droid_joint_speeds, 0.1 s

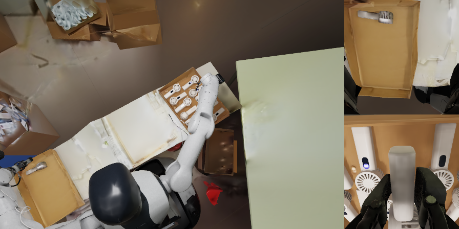R joints -136 43 74 -49 98 36 48, 382 -692 130, 2 -16 -99, -99 -14 0, 29. L joints 97 65 -71 -86 -66 -12 -50, 450 495 360, 34 10 -94, 13 -99 -6, 120. Camera 102 -268 1490, 19 -9 -98, -47 -88 -1

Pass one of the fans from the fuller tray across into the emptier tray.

[0.97, 0.25, -0.18, -1.15, -0.06, -0.13, -0.25, 1.00, -0.09, 0.03, -0.19, -0.34, -0.33, 0.16, -0.02, 0.05]
